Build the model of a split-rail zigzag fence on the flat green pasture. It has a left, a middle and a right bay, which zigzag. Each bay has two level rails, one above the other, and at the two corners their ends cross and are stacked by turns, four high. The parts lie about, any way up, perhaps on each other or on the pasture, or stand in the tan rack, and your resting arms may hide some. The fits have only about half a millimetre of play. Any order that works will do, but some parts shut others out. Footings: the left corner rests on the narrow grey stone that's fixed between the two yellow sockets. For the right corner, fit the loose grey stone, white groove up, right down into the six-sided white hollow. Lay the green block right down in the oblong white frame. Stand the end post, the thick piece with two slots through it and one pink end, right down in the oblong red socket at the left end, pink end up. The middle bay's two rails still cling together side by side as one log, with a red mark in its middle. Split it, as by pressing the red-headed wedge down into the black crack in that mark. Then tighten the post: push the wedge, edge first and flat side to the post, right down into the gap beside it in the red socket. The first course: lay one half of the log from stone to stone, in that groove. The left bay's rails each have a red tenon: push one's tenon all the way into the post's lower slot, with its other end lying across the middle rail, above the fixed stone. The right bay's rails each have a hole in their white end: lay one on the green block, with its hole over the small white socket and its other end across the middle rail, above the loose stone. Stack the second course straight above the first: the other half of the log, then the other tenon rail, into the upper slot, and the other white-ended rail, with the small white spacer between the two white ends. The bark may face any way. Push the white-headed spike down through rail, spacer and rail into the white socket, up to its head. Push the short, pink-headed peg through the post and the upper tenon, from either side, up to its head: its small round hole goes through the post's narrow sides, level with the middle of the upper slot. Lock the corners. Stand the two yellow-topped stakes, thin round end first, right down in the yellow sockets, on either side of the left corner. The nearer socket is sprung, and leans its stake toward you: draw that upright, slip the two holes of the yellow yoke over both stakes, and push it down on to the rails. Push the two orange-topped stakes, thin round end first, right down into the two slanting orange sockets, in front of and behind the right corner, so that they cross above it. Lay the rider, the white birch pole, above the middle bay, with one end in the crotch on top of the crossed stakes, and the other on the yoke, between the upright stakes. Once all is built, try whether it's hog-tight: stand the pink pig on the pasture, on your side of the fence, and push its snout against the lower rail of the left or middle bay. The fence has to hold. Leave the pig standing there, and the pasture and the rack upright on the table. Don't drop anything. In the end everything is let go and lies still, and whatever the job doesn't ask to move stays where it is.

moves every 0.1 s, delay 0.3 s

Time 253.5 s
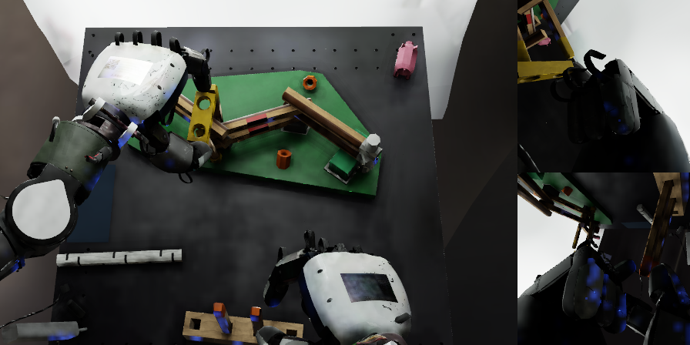C569 R502678278407534512488500401019 L482679335575565511501482598056

L502497508
L502496509
L502497509
L502497510
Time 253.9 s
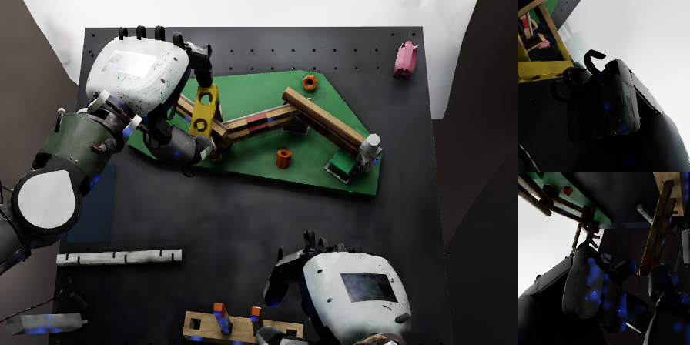C569 R502678278407534512488500401019 L483680337575565511501482598056

L502497510
L501497507
L500498504
L500498503
